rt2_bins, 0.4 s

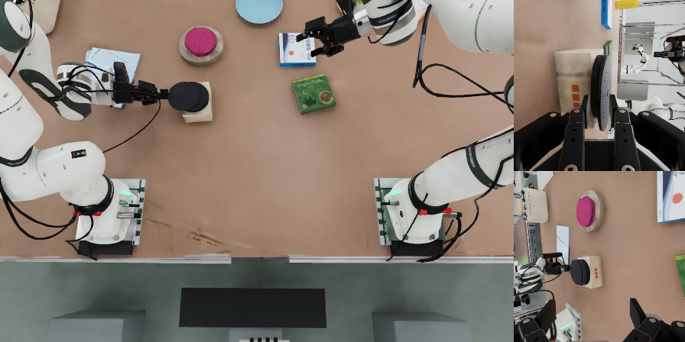R 434 -136 273, 3 79 -62, -3 -61 -79, 88. L 380 349 84, 8 -98 -21, 0 -21 98, 27. Camera -230 13 1121, 29 0 -96, 0 -100 0

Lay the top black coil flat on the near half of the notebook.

0 128 128 128 128 128 128 2 128 122 128 129 128 128 178
